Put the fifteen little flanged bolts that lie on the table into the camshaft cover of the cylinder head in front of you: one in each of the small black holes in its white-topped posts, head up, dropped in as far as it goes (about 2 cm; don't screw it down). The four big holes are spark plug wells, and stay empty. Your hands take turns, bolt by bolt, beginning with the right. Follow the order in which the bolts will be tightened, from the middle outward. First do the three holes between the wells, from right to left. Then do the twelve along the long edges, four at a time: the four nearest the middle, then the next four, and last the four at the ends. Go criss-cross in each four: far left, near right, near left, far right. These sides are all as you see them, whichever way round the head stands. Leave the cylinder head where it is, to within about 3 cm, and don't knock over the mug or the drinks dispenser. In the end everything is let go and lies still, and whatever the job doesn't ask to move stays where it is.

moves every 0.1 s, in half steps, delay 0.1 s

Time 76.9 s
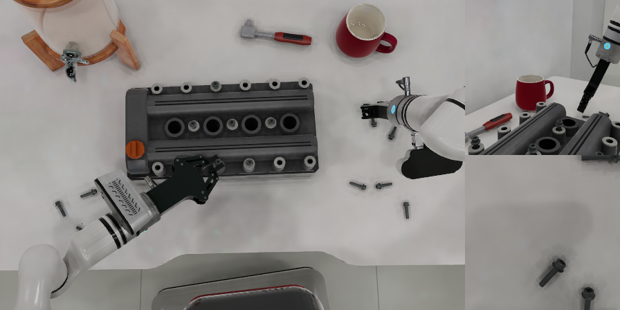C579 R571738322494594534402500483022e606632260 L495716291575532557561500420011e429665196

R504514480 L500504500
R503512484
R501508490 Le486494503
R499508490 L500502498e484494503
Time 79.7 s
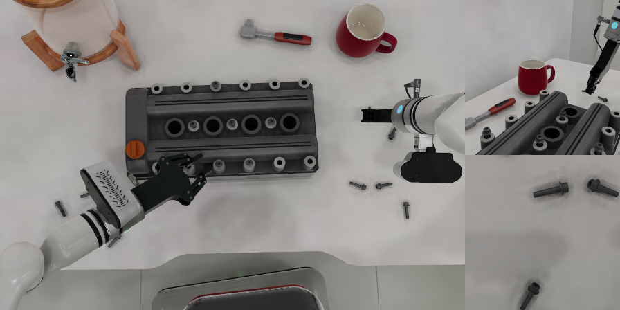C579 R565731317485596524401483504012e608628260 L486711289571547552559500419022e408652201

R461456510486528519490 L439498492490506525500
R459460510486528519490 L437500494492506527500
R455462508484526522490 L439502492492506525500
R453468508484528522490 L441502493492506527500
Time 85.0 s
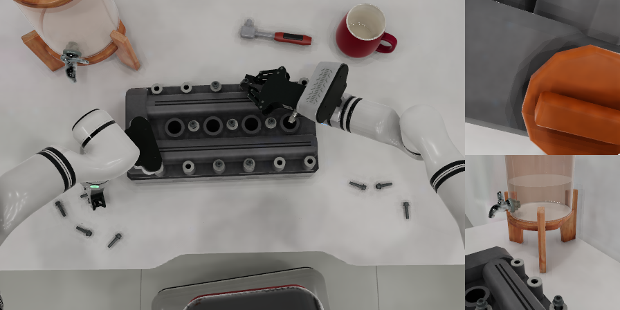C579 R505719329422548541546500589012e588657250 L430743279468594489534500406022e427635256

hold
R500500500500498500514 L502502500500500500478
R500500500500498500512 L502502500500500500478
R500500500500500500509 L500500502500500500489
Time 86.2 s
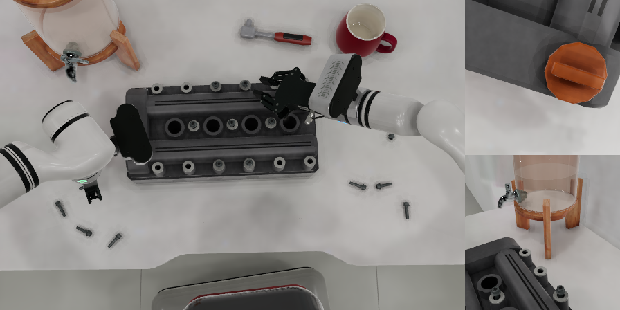C579 R514712323427560533543501590022e602645253 L434730282479598494538503407011e416626254

R556494479496494480500 L516454523509494487490
R556496477496494480500 L518460524509496487490
R561500468492494479500 L529460531511494485490
R556500475494494482500 L527464530509496487490
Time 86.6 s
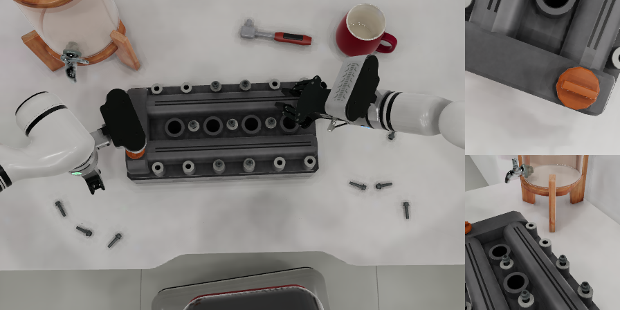C579 R525712316435571527540501592022e610635254 L439721288490599501542505409011e411622252

R556502477496494482500 L527468530509496487490
R561506468494492478500 L536468537511494485490
R556506475494494480500 L531472533509496487490
R554506477494494482500 L531476531509496487490
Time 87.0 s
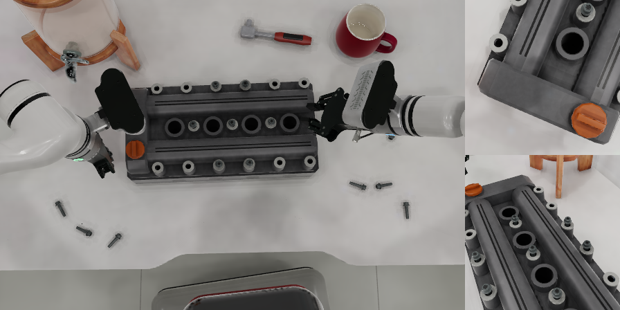C579 R536713311443580522536500593022e614627254 L445715294499600507546507411011e410619252

R561510468494492480500 L540474540510496483490
R554508473494494482500 L533480535509496485490
R554510475494494482500 L531484533509494487490
R560514470494494478500 L538484539511494485490
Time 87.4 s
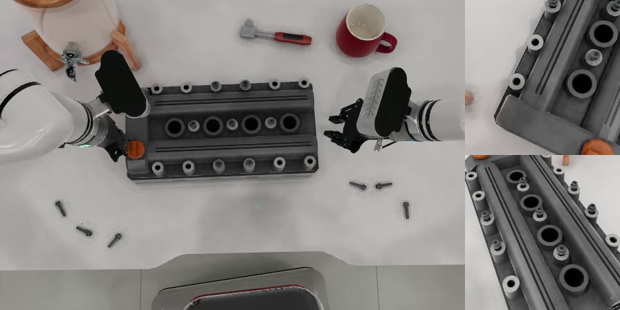C579 R546715305452587515532500595022e616622253 L453711302509599514549508413011e410619252

R554512473496494480500 L533486535509496487490
R552512475496492482500 L533490533509496487490
R560516470494492480500 L542490538510494483490
R552516475496494482500 L537492533509496485490
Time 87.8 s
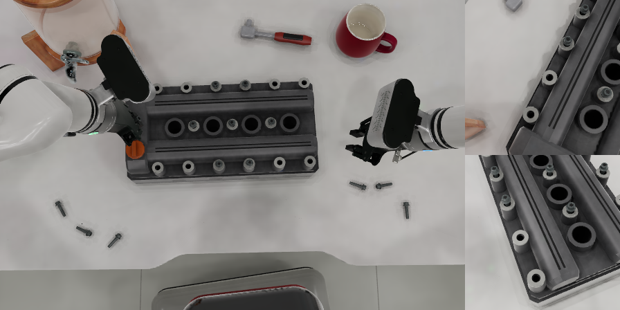C579 R558719299464593510527500596022e617618253 L461708310519596522553509416011e410621252

R550516477496494480500 L535496535509496485490
R556522471496492478500 L544498544510494483490
R542516478497492484500 L535500533509494487490
R538516480496492482500 L531502527509496487490
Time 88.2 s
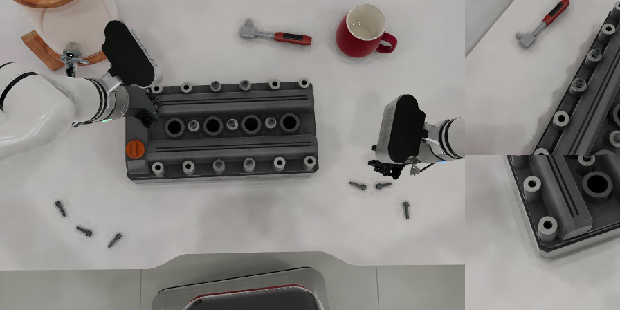C579 R567722293476597505523500597022e617615254 L468708317528592529557509418011e412625251

R544520480496490476500 L533504533512494481490
R544524478495488472500 L535506535514492479490
R535524483495488472500 L529512527514492479490
R525522486496484474500 L524512522514494479490
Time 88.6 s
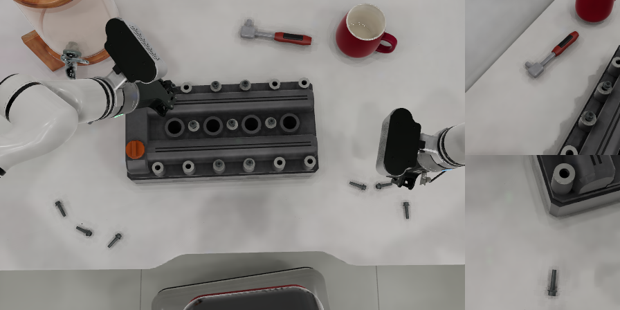C579 R576727289494600501517500599022e614615258 L475708324539583539562508422011e412631248

R521520488496484474500 L518514518512494479490
R517518490498484474500 L513514515512492479490
R512518495500484476500 L511516511512490477490
R508518495500482476500 L507516505512492477490
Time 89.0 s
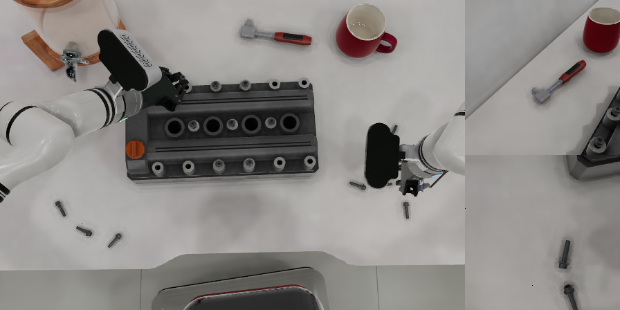C579 R581731287513599500507499600022e608618264 L478711328548572549566507425011e411639242

R506516495498482478500 L504516504512492477490
R500508498499488486500 L502510502507492485490
R500508502501488488500 L502512498505492486490
R506510501502482482500e474536506 L502508502512494483490
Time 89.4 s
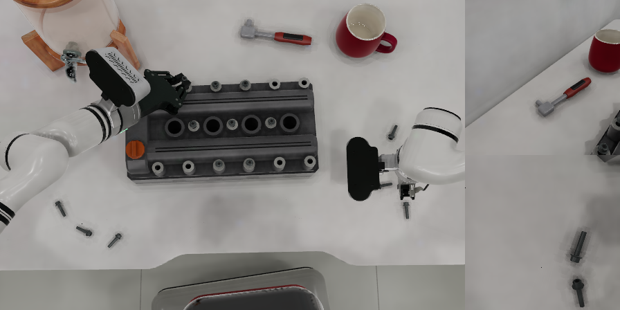C579 R582734286525597501497500600022e601623268 L479712329554562557569505428011e413648234

R502510498501476484500e478540500 L498516498510490477490
R497512494499476488500 L500514496510490477490
R502512496499482492500 L503514494506494481490
R500510500502486496500 L505516491501496484490
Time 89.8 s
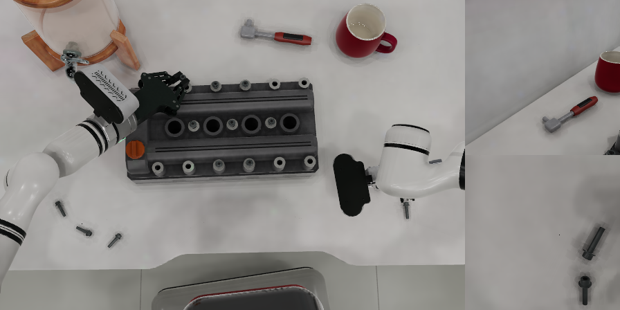C579 R583736286533594506482500598022e598628268 L478715329559550564573503431011e418656227

R500506502502492500500e505516489 L504508496499496490490
R498502498e505514489 L504502496
R502500496
hold
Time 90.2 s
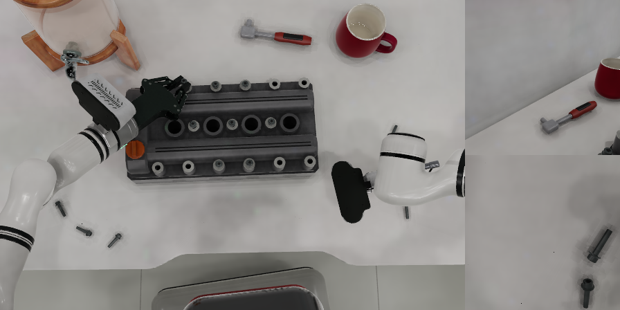C579 R583737286533594508478499598022e598630267 L479716328560547565574499433011e421659225

hold
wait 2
R490504497 L500502500500502502490
R480510496
R476514496 L498504500
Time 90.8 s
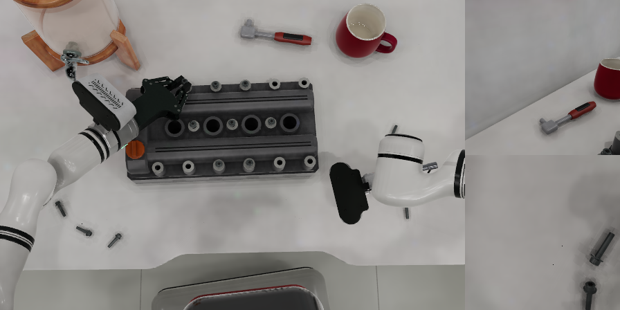C579 R580737285533594508478499598022e597631267 L479716328560547565574499433011e421659225

R480512496 L500506500
R484512496e487528491 L500504500
R486512497e491530489 L502500500
R493510495 L502500502
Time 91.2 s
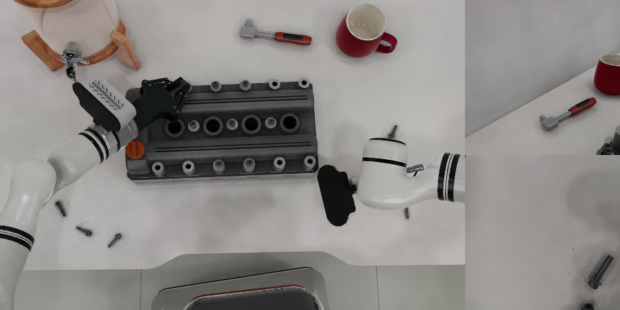C579 R577740285533594508478499598022e594634267 L478717328559548565574500432011e421659225

R493508495 L500504500
R494510499 L500506498
R494512499 L500506500
R496510498 L502508500
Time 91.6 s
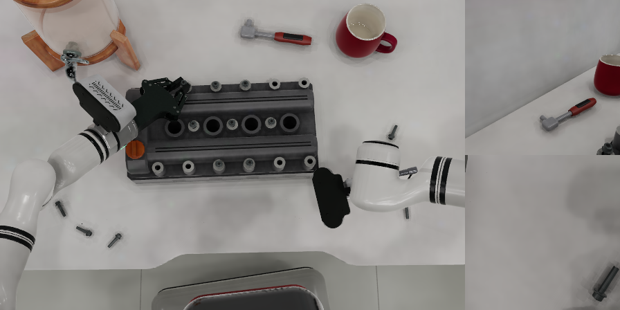C579 R575742284533594508478499598022e593637266 L478717328560547565574500432011e422659225

R496510498 L502510502
R498512500 L502512502
R500508500e497514492 L500508500
Re499512492
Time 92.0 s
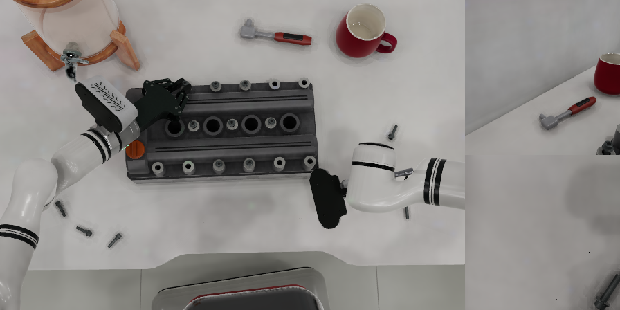C579 R575743284533594508478499598022e592638266 L479719328560548565574500432011e423659225

hold
hold
hold
R502502498498500498478 L500502500500500500514
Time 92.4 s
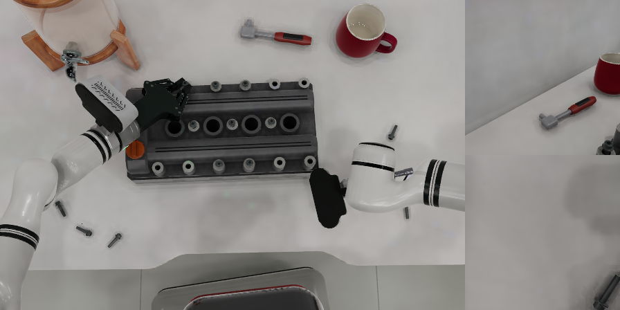C579 R575743285533594508478499598022e592639265 L479719328560548565574500432011e423660225

R502502498498500498478 L500502500500500500512
R500500500500500500489 L500502500500500500509
R500498500500500500489
R498484500500502504489 L500484498498502500500
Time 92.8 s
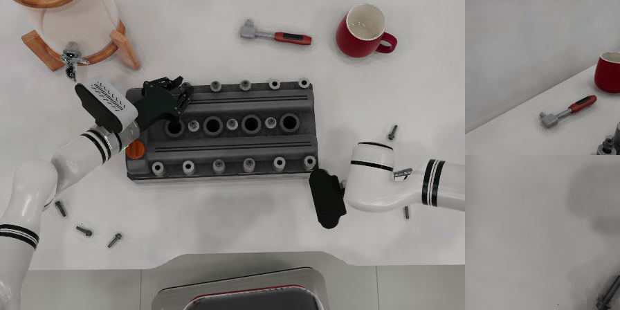C579 R575743284533594508478500598012e593639265 L479719328560548565574500432022e422659225

R496468502501502506490 L497470494496504498500
R492456505499506514490 L484454477490508503500
R486452505500508520490 L474450456482512504500
R483454510502510522490 L463456447485516507500
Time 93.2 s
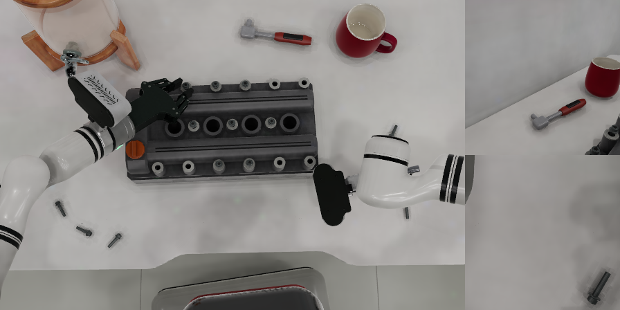C579 R572736285524597506482498598012e598634265 L478711323564552557570492429022e414653225

R478458506500508522490 L459472444483514508500
R484472503499506516490 L474486456486508505500
R484476503499506516490 L472490456486506505500
R474472504500508520490 L470492440482510506500
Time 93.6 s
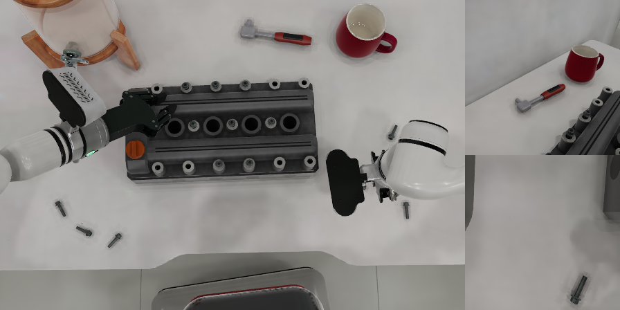C579 R567729285511599505487496599012e605629262 L472707313565560546565486426022e404644225

R480478506501506514490e521494484 L472496454486508505500
R480480504501506516490e520498482 L474498454486506505500
R470476501500508520490 L470500440481506508500
R478480504499506516490 L473500452487506507500e475462494
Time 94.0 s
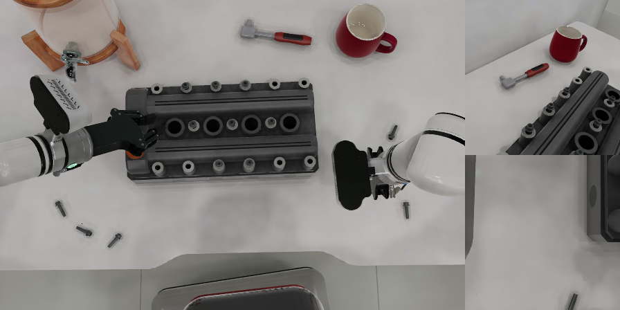C579 R562724286498600506493494600012e609627259 L467706302565568535562479424022e399638223

R476482504499504516490 L471502452487506507500
R470480505500508520490 L469504443483506510500
R476484504501506516490 L476504456487504509500
R476486502501506516490 L476506454487504509500
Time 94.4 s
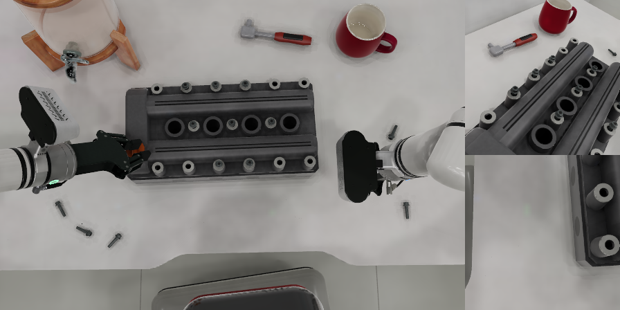C579 R556721287486599506497493600012e613626256 L461707292562574526561475425022e395631222

R466482503500508520490 L471512442483504512500
R476486504501506516490 L474510454487504511500
R476488504501506516490 L474512454489504511500
R468486505502508520490 L471516442485504513500
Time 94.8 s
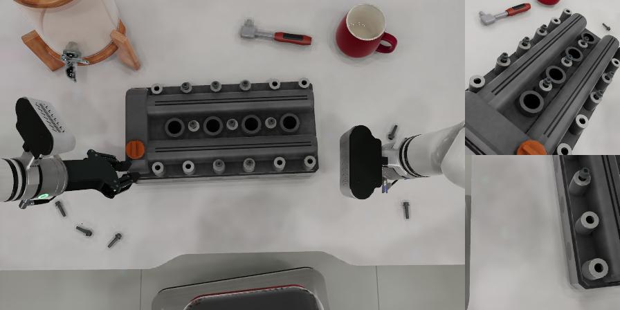C579 R551718288474596508502493600012e615626252 L457709283557580517561472426022e393627221

R472488505501508516490 L475516452487504511500
R474490502499506516490 L476516456489502513500
R464486503502508520490 L471524446485502515500
R474490504501508516490 L476518458489504511500
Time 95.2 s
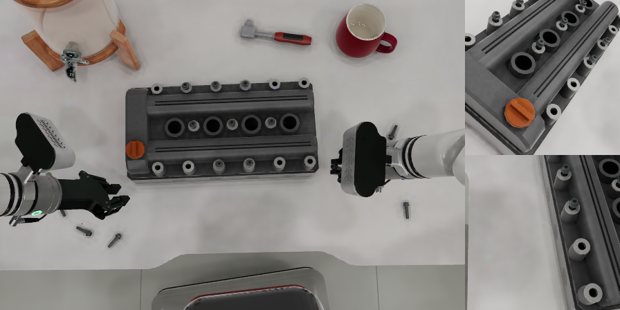C579 R544715289463592511509492599012e617628249 L451713272549587507562470428022e392623220

R472492501501508516490 L476522460489502513500
R462490506502510520490 L475530450488502517500
R470494503501506516490 L480524460491504513500
R468494503502508518490 L483524469491504515500
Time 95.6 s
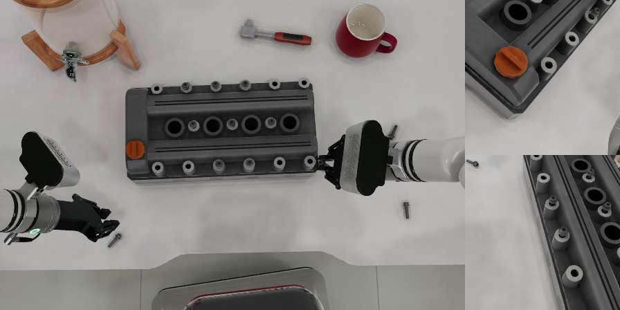C579 R538714290453587514515492599012e618631244 L447718263541591499564471429022e391621221

R460492506502512522490 L481532466488502519500
R454494504502514524490 L485534465486504521500
R456496504504514526490e492546455 L489534473488504521500
R462498504504516526490e491548447 L494530480490504523500
